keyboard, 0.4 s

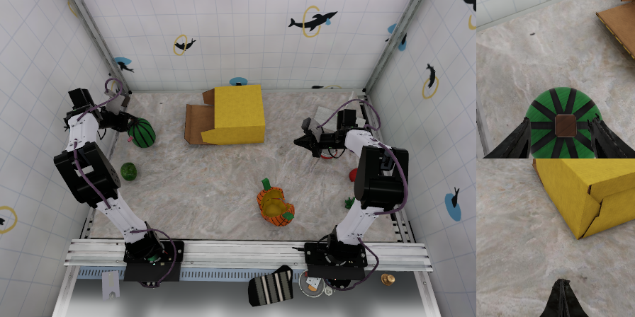R 195 823 542, -83 47 30, 35 2 94, 0. L -438 772 633, 31 70 64, 90 0 -43, 44. Camera 946, -3 87 50, 100 3 0

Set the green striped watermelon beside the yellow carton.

L> f1
